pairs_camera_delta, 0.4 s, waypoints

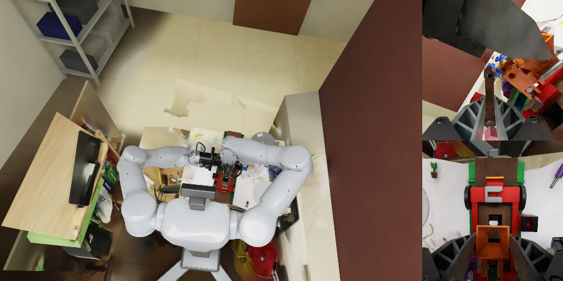R 86 177 1307, -1 57 82, -98 -18 11, 36. L 87 107 1344, 99 8 13, -13 85 50, 9. Camera 1355, 2 -48 -88

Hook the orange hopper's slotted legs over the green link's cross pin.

R: position x=+0 y=-5 z=-1 rotation rx=-4.4 ry=-0.3 rz=+0.0 grip=-36 | L: position x=+0 y=+0 z=+0 rotation rx=+0.0 ry=-0.1 rz=+0.0 grip=-9
